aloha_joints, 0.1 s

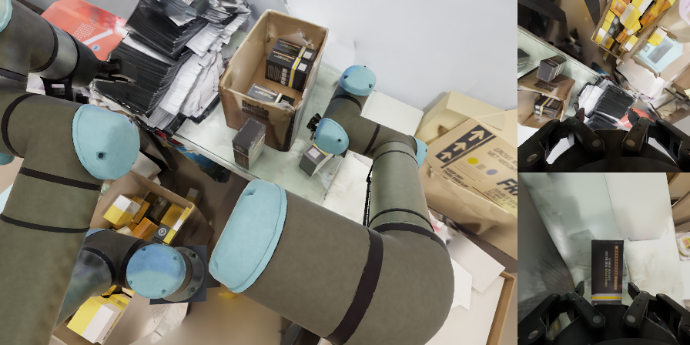R joints 60 -103 136 -124 -90 200, 354 -260 93, 0 0 -100, -76 -65 0, 88. L joints 72 -127 113 -103 -82 -14, 371 271 410, 48 0 -88, 2 100 1, 87. Camera -45 -8 871, 38 -4 -92, -6 -100 2
[1.259, -2.216, 1.965, -1.803, -1.427, -0.247, 0.99, 1.049, -1.794, 2.378, -2.160, -1.568, 3.485, 1.00]

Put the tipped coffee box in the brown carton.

[1.259, -2.216, 1.965, -1.803, -1.427, -0.247, 0.99, 1.064, -1.830, 2.401, -2.146, -1.568, 3.500, 0.97]
